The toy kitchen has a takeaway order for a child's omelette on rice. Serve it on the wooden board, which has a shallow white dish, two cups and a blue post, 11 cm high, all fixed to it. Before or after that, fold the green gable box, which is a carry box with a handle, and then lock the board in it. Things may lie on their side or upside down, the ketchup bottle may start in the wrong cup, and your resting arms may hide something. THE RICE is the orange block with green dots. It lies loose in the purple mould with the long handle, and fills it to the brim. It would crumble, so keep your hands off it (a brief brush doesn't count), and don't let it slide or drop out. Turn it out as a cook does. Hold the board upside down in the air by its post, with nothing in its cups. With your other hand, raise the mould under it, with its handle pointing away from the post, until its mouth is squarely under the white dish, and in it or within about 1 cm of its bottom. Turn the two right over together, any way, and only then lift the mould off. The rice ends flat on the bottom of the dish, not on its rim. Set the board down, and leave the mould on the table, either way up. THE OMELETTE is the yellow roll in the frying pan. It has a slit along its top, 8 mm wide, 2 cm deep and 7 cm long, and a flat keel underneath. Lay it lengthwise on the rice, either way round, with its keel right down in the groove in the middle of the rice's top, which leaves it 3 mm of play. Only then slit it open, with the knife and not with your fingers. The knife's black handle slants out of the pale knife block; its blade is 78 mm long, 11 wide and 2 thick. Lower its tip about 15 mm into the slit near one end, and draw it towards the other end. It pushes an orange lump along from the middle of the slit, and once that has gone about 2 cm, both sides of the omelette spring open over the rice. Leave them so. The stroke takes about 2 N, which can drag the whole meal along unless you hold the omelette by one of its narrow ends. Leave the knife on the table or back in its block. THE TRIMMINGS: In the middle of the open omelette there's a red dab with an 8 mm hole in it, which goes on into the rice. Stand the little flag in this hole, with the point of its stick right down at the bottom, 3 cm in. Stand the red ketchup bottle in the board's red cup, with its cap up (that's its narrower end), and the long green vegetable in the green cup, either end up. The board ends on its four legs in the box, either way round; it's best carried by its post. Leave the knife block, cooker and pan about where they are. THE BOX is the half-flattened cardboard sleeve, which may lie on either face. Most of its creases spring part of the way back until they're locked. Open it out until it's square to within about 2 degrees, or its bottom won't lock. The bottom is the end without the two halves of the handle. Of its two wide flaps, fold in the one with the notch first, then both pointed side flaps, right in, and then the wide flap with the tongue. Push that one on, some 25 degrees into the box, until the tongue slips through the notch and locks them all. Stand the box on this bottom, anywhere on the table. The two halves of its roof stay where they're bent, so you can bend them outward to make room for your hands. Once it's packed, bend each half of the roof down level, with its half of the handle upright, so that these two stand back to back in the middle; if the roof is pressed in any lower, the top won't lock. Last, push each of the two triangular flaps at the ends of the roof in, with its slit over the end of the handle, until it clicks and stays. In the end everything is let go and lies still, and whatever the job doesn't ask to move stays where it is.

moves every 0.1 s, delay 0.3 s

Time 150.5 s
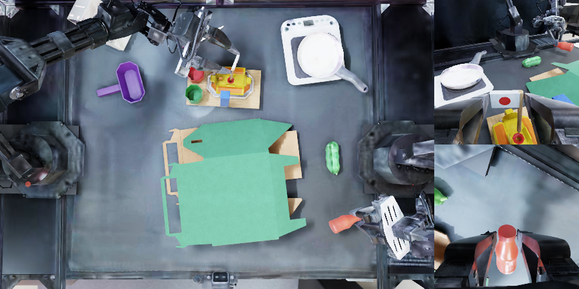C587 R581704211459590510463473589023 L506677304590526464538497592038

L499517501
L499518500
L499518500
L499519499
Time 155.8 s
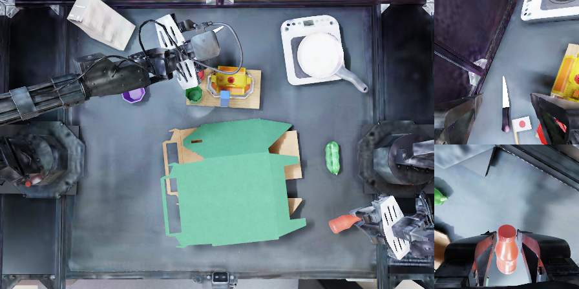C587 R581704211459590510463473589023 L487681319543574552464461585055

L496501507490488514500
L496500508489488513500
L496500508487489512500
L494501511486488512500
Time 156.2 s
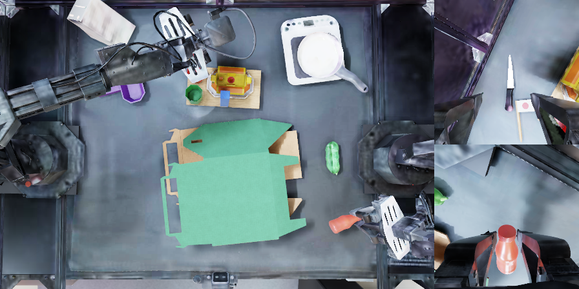C587 R581704211459590510463473589023 L484683321519585548458463583055

L493500511485489511500
L493500510485490511500
L494500510484492510500
L493501510483493509500
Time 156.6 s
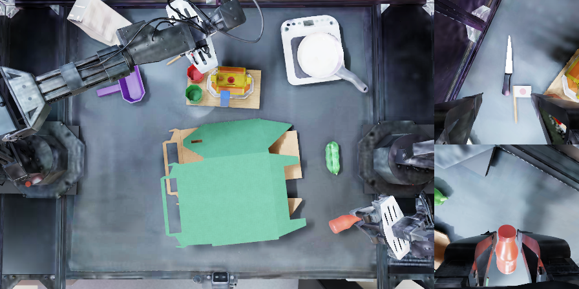C587 R581704211459590510463473589023 L482685323500594533452471583055

L493503510482494508500
L493502509482495507500
L493506509481496507500
L493510509480498506500
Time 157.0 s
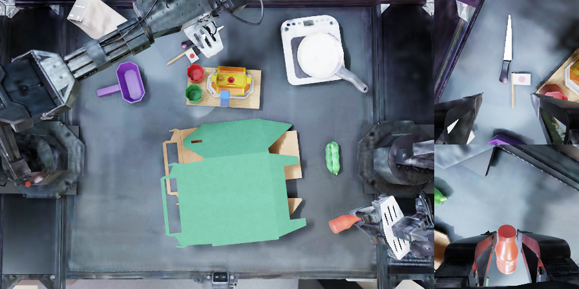C587 R581704211459590510463473589023 L480688325488598513448482584055

L496513507487499504500
L498512505495499501500
L501509502
L502506501
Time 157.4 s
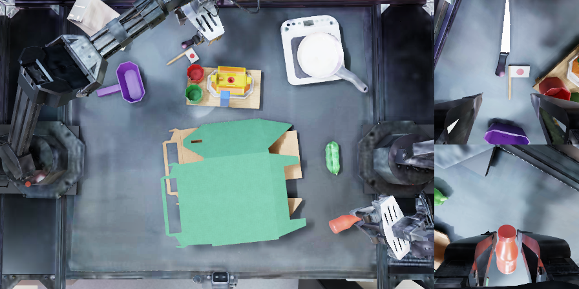C587 R581704211459590510463473589023 L477694328479597486445500584055

L500506500
L499506500
L500505500
L500503501
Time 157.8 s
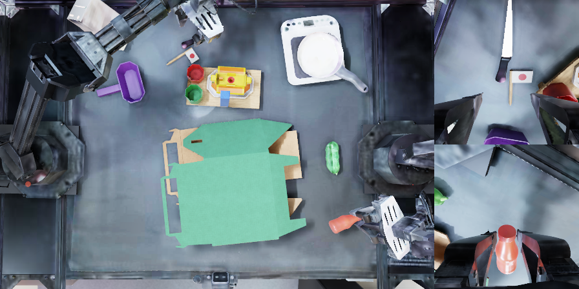C587 R581704211459590510463473589023 L477698328480597485445501583055

L500504501
hold
hold
L500497500
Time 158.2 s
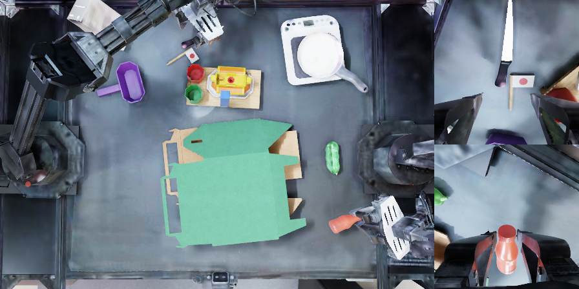C587 R581704211459590510463473589023 L477701328480597485445501583055

L500497500
L500497500
L500496501
L500496500
L500497500
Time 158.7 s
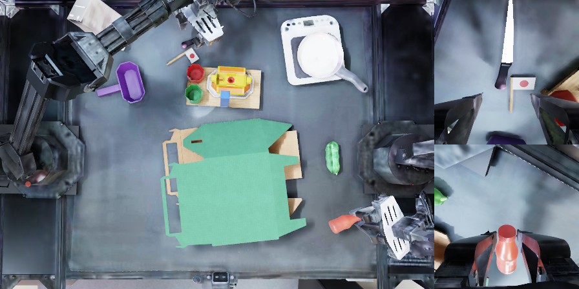C587 R581704211459590510463473589023 L477701328479597485445501583055

L501497500
L501497500
L501498500
L501498500
L501498500
L501497500
L501498500
hold
L500498501
L495502495500500500469
L490507489500500499469
L485510484500500499481
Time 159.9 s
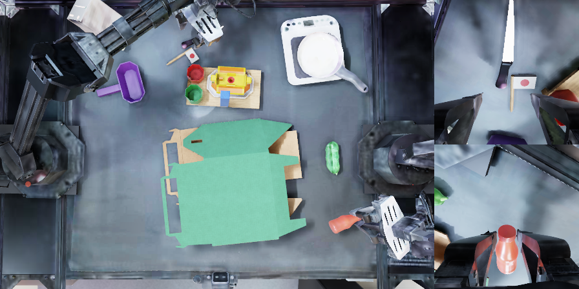C587 R581704211459590510463473589023 L477701328479597485445501584055

L483511483
L486514486
L489516489500499500500
L493513493
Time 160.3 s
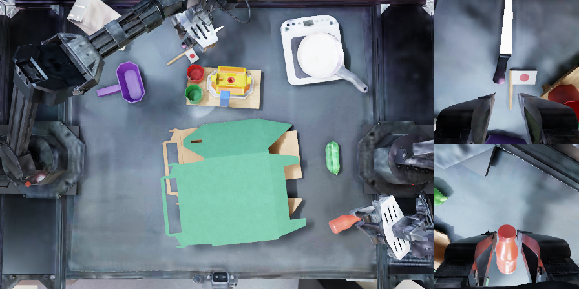C587 R581704211459590510463473589023 L473704324480597486445500584025

L496512496
L498512498
L498513499
L498512498
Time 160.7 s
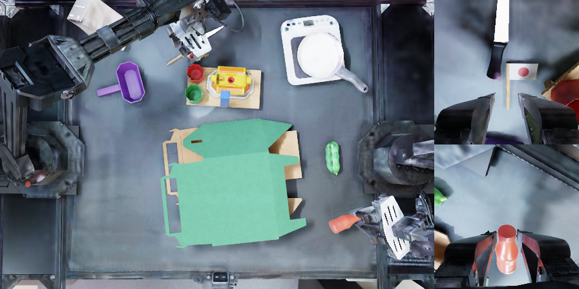C587 R581704211459590510463473589023 L471708322480597487445500583025

L497513497
L497515497
L497513498
L496514496
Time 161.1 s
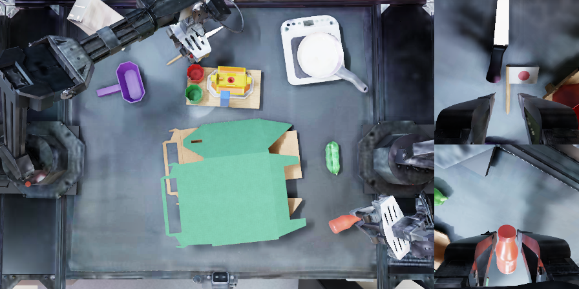C587 R581704211459590510463473589023 L471709322481597488445500583025

L496515497
L496515497
L496515496
L496516496498500502500
